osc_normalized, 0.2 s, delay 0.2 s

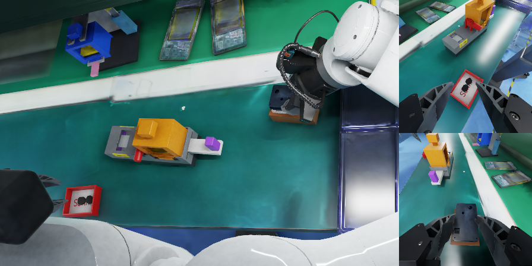R 389 -75 64, 7 71 -70, 100 -10 0, 44. L 173 411 80, 38 -45 -81, -77 -64 0, 45. Camera 19 -339 817, 32 48 -82, 17 -88 -45

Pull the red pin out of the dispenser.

[0.000, 0.000, 0.032, 0.000, 0.000, 0.000, -0.49, 0.000, 0.000, 0.000, 0.000, 0.000, 0.000, -0.18]
